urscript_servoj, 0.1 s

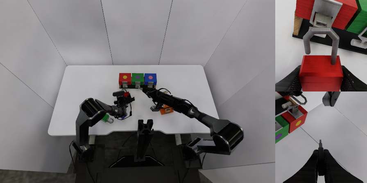R joints 30 78 -39 -53 -21 -86, 300 -35 257, 59 73 -35, -32 61 73, 7. L joints -47 112 -42 -55 -42 5, 368 87 65, 82 -12 -57, 5 -96 28, 48. Camera -140 27 1003, 50 -2 -86, -1 -100 2
servoj([0.5254, 1.3692, -0.6866, -0.9193, -0.3748, -1.5011]) # right
rq_move(238) # right
servoj([-0.8156, 1.9515, -0.7252, -0.9540, -0.7297, 0.0789]) # left
rq_move(133) # left

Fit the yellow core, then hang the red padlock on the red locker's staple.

rq_move(255) # right
servoj([-0.9069, 2.1488, -0.7709, -0.9875, -1.1200, 0.2327]) # left
rq_move(242) # left
